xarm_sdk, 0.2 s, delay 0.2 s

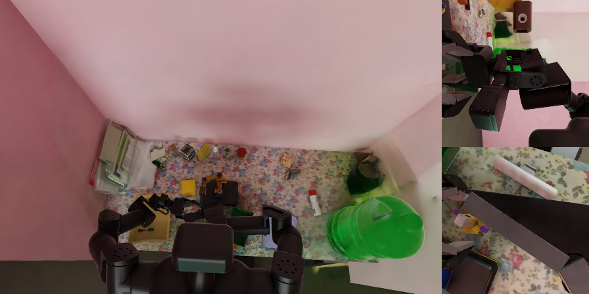R 266 7 56, 1 0 -100, 93 37 0, 63. L 264 74 149, -21 -98 7, -98 21 1, 57. Camera 65 -43 1399, 40 2 -92, 6 -100 1
right.set_servo_cartesian([266.0, 7.2, 55.6, 179.8, 0.2, 111.8])
right.set_gripper_position(502)
left.set_servo_cartesian([264.0, 74.2, 149.2, 5.0, -86.2, 73.0])
left.set_gripper_position(456)

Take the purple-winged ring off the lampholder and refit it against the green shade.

right.set_servo_cartesian([265.1, 9.0, 42.9, 179.9, 0.1, 111.8])
right.set_gripper_position(506)
left.set_servo_cartesian([264.1, 74.1, 149.1, 4.7, -86.2, 73.2])
left.set_gripper_position(459)
